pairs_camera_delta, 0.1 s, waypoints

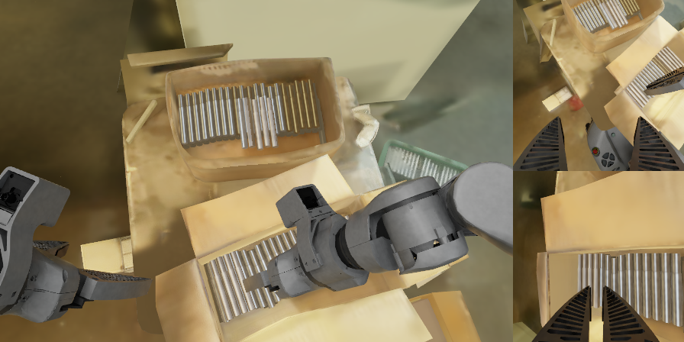R -2 180 690, -48 39 79, 82 -13 56, 19. L -200 125 554, 20 19 96, 92 31 -25, 119. Base. Camera 1508, 3 -32 -95

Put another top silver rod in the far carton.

R: position x=-2 y=-1 z=+2 rotation rx=+0.2 ry=+0.1 rz=-0.1 | L: position x=+0 y=+0 z=+1 rotation rx=-0.2 ry=+0.0 rz=+0.0 | base forward=+0 left=+0 turn_left=+0.0
